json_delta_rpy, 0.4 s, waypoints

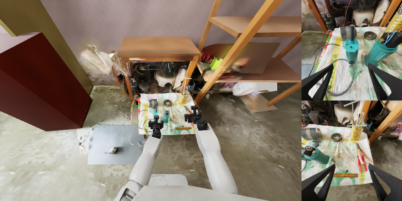R 591 -287 241, 79 -6 -62, 3 -99 13, 89. L 593 12 130, 88 -1 -48, -1 -100 -1, 89. Base. Camera 161 62 968, 63 0 -78, 0 -100 0

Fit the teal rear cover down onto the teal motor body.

{"right": {"rotation": {"roll": 0.0, "pitch": -0.1, "yaw": 0.0}}, "left": {"position": {"x": 49.7, "y": -6.0, "z": -20.4}, "rotation": {"roll": -0.2, "pitch": -0.8, "yaw": -0.2}}}
